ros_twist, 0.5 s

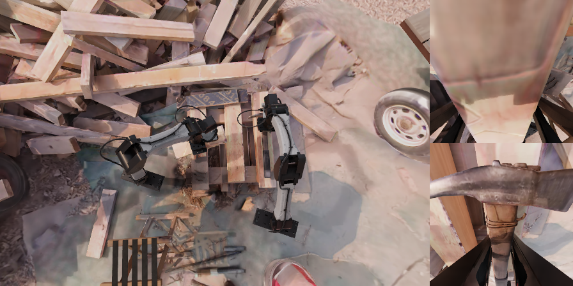R 429 -165 46, -4 0 -100, 35 -94 -2, 31. L 245 133 91, -2 -3 -100, -82 -58 3, 90. Camera 50 -18 1168, 20 6 -98, 31 -95 0

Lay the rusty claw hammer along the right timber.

right_twist: {linear: {x: 0.002, y: 0.001, z: -0.030}, angular: {x: 0.00, y: 0.00, z: 0.00}}
right_gripper: {position: 0.000}
left_twist: {linear: {x: 0.007, y: -0.090, z: -0.059}, angular: {x: 0.05, y: 0.04, z: -0.23}}
left_gripper: {position: 0.049}
